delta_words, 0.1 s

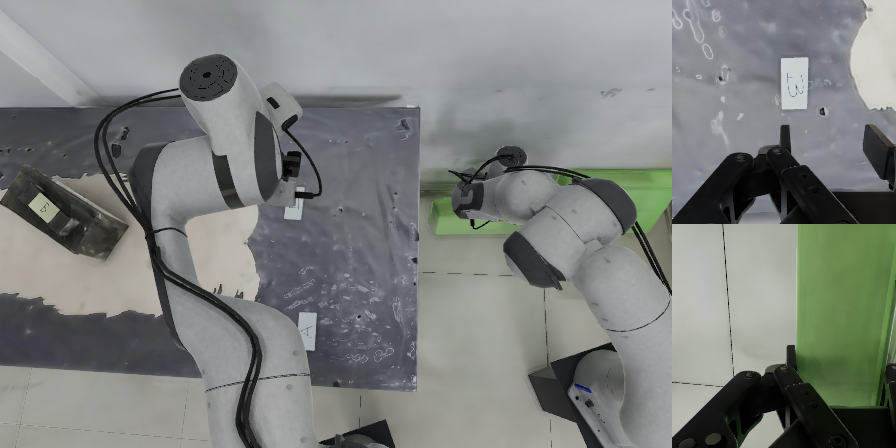R 305 1474 425, 4 99 -9, 2 9 100, 48. L -216 822 315, -4 100 2, -99 -4 10, 55. Camera 999, -11 96 26, 99 12 0

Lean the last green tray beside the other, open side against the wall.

R left 9 up 5 away 11 tipaway 1 cw 2 tipleft 2 close 39 L right 7 up 9 near 1 tipnear 1 tipright 2 close 1
